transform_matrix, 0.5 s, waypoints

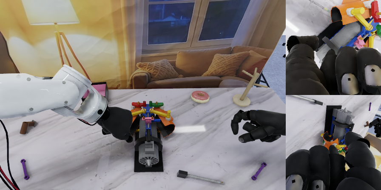R 354 -286 279, -26 77 -58, -85 10 51, 27, tips -56 -111 191, -45 -147 200, -50 -116 104, -25 -109 113, -14 -106 108. L 406 77 220, 19 20 -96, 12 -98 -18, 27, tips -20 119 208, -8 144 207, -23 116 122, -2 109 119, 11 106 111. Camera 88 -19 703, 71 2 -70, 1 -100 -2
right matrix: -0.458 -0.851 -0.256 0.354 -0.624 0.103 0.774 -0.286 -0.633 0.514 -0.579 0.279; gripper: 0.027; thumb: -0.056 -0.111 0.191; index: -0.045 -0.147 0.200; middle: -0.050 -0.116 0.104; ring: -0.025 -0.109 0.113; little: -0.014 -0.106 0.108
left matrix: 0.973 0.125 0.193 0.406 0.086 -0.976 0.200 0.077 0.213 -0.178 -0.961 0.220; gripper: 0.027; thumb: -0.020 0.119 0.208; index: -0.008 0.144 0.207; middle: -0.023 0.116 0.122; ring: -0.002 0.109 0.119; little: 0.011 0.106 0.111

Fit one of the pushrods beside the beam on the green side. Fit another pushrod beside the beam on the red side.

right matrix: -0.152 -0.964 -0.220 0.321 -0.934 0.067 0.352 -0.378 -0.325 0.259 -0.910 0.183; gripper: 0.029
left matrix: 0.973 0.124 0.196 0.406 0.084 -0.975 0.204 0.078 0.216 -0.182 -0.959 0.221; gripper: 0.030; index: -0.008 0.143 0.207
